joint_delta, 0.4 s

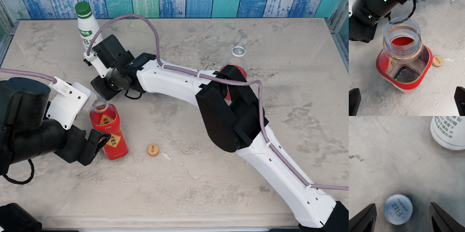R joints 49 152 129 -22 0 -1, 439 203 32, 45 53 -72, 76 -65 0, 50. L joints -34 40 39 -43 -1 1, 200 175 185, 61 -40 -69, -55 -84 0, 90. Camera -114 0 700, 55 0 -83, 0 -100 0

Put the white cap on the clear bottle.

R504510483538502497499 L517508417680516511501
